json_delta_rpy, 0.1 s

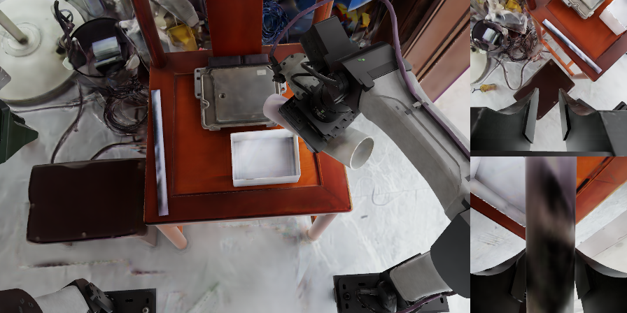R 289 -160 561, 15 17 -97, 65 -76 -3, 58. L 288 331 687, 55 -54 -64, -70 -71 0, 30. Camera 13 3 1274, 32 0 -95, -7 -100 -2

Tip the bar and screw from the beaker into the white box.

{"right": {"position": {"x": -2.0, "y": 19.5, "z": -1.1}, "rotation": {"roll": -1.7, "pitch": -2.3, "yaw": 5.4}, "grip": 0.20}, "left": {"grip": 0.35}}
